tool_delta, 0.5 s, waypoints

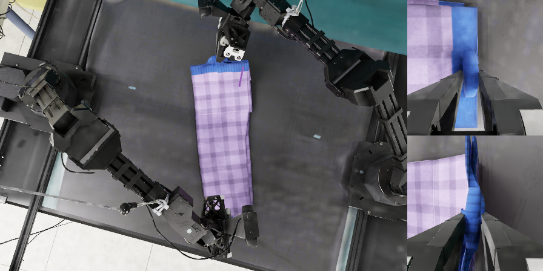R 42 961 366, -40 78 -48, -5 51 86, 11. L 68 1032 -79, 40 92 0, 11 -4 -99, 12. Camera 1061, 0 99 16, 100 0 0

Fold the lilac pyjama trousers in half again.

R500500500500500500489 L501501499500500500488
